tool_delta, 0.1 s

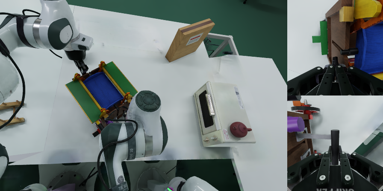R 73 688 157, -1 100 1, 64 1 -77, 19. L -182 668 423, 15 97 -18, 62 -24 -75, 1. Camera 868, 17 89 43, 98 -19 0

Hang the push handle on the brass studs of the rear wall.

R499499500501500500481 L501500500500500500499
